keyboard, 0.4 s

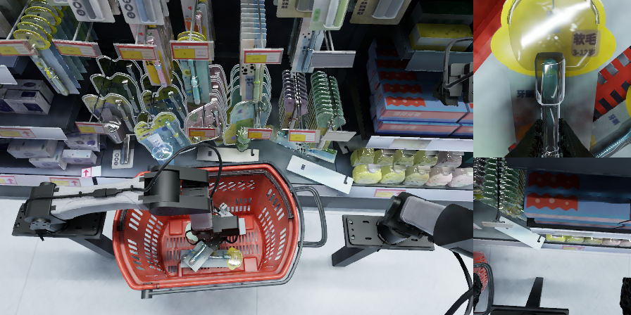R 428 486 381, 2 88 48, 100 -2 -1, 94. L -64 1132 257, 6 100 8, 76 0 -65, 13. Camera 1222, 1 90 44, 100 -2 0

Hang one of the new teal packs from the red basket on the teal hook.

L> a1 r45 x13
